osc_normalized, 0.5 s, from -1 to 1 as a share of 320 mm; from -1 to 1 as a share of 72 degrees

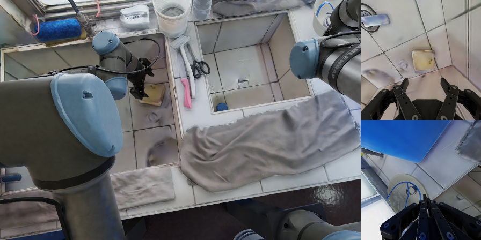R 565 -526 402, 25 -30 -92, -59 71 -39, 3. L 605 53 125, -10 -28 -96, 91 -41 2, 87. Camera 226 2 1048, 23 -5 -97, -19 -98 0

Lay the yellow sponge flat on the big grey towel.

[0.000, 0.003, -0.058, 0.000, 0.001, 0.004, 1.00, 0.006, 0.004, -0.172, 0.003, 0.013, 0.038, -0.99]
